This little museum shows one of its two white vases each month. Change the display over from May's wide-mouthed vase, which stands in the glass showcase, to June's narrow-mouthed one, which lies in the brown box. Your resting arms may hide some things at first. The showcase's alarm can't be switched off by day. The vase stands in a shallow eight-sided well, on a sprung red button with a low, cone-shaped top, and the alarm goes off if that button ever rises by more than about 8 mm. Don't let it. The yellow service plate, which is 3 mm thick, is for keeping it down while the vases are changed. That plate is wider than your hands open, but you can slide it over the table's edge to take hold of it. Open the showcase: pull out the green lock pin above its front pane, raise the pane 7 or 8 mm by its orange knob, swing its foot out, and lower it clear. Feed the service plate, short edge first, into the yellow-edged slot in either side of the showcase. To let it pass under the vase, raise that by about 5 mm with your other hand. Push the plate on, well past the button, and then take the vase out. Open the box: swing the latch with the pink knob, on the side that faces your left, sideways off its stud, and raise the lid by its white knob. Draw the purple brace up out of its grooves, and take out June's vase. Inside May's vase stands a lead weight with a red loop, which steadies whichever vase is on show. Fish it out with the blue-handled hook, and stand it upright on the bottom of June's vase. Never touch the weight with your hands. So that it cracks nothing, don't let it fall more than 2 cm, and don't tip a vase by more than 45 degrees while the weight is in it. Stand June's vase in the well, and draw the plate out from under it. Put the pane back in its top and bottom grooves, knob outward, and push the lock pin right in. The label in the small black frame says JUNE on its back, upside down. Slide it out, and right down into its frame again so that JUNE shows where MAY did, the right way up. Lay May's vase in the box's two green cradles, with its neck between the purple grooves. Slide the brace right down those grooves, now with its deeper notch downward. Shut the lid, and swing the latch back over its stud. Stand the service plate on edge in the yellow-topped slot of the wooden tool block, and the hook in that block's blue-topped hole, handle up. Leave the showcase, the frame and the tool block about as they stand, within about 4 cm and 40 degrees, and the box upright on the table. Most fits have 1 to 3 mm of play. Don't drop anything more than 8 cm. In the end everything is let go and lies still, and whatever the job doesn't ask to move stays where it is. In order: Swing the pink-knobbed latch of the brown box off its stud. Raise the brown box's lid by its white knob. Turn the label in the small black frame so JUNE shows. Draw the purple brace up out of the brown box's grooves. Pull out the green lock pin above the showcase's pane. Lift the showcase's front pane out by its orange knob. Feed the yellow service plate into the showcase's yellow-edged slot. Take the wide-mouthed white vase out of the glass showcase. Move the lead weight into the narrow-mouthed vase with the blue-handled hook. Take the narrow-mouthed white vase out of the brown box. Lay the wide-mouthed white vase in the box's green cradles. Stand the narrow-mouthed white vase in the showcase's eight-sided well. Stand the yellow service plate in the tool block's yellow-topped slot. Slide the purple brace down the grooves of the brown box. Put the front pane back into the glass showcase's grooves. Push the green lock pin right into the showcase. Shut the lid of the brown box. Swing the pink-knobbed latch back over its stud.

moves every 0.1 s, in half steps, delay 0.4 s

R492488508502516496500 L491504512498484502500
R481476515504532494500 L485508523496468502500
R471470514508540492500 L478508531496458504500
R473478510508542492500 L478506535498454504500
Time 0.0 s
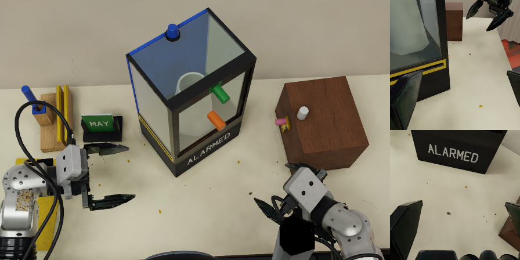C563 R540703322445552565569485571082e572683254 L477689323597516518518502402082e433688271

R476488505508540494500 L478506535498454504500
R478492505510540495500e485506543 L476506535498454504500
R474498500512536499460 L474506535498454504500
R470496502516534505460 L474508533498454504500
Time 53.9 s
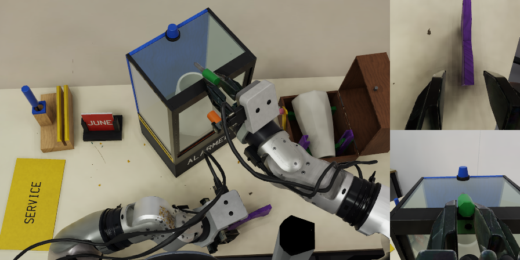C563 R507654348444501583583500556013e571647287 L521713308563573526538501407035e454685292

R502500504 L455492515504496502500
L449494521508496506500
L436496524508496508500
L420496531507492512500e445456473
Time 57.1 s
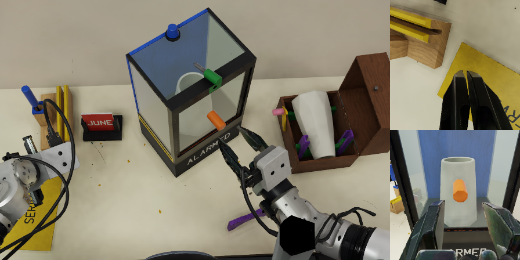C563 R516683338445500584584499555037e577661278 L432713337506588548535543417002e422659274

L456500528507492514500
L461498522507494512500
L465496518507494510500
L469494516506494508500
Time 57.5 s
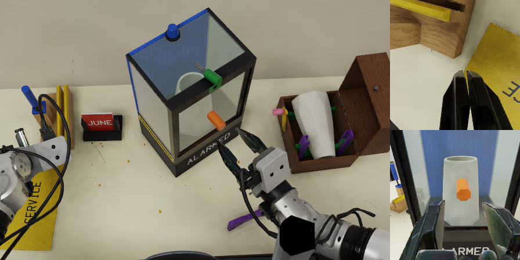C563 R516683337445501583583500555037e577661278 L424715342497586550532549419002e424662277

L471494516506496508500
L471494514506496508500
L473494514506496508500
L477492511504496506500
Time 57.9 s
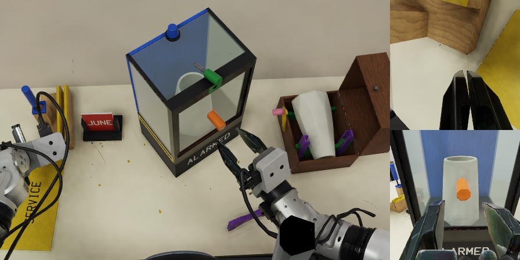C563 R516683337445501583583500555037e577661278 L421717346491585552530552420002e425664280

L480490507504496506500
L482488503504496504500
L486488503504496504500
L486490503
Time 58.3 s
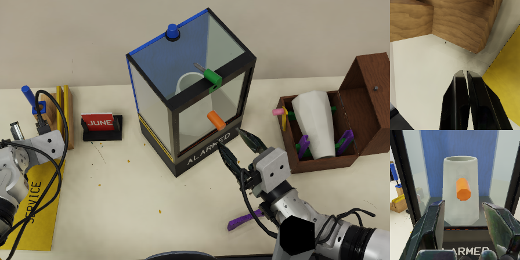C563 R516683337445501583583500555037e577661278 L419718348489584553529554421002e426665281

L486490501
L490490501
L494494502
L494496502
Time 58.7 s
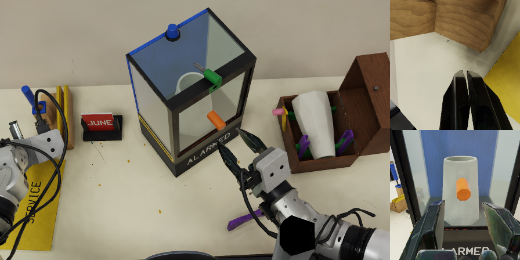C563 R516683337445501583583500555037e577661278 L418718348487583554529555422002e427665281

L498498502
hold
hold
hold
